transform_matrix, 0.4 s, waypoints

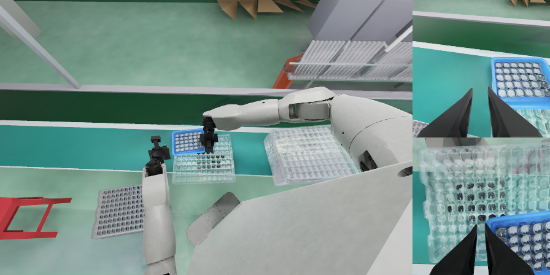R 441 -205 84, -27 21 -94, 62 79 0, 14. L 594 11 135, 67 -39 -64, -51 -86 -1, 28. Base. Head -38 63. Camera 185 10 900, 35 -27 -90, -62 -78 -1
right matrix: -0.738 0.618 -0.271 0.441 0.580 0.786 0.213 -0.205 0.344 0.000 -0.939 0.084; gripper: 0.014
left matrix: 0.546 -0.507 0.667 0.594 -0.329 -0.862 -0.386 0.011 0.771 -0.009 -0.637 0.135; gripper: 0.028
base: 0.000 0.000 0.000
head: -0.660 1.102

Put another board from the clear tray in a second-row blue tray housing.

right matrix: -0.752 0.602 -0.268 0.371 0.562 0.798 0.217 -0.201 0.345 0.013 -0.939 0.086; gripper: 0.013
left matrix: 0.548 -0.518 0.656 0.592 -0.332 -0.855 -0.398 0.065 0.768 0.000 -0.641 0.140; gripper: 0.030
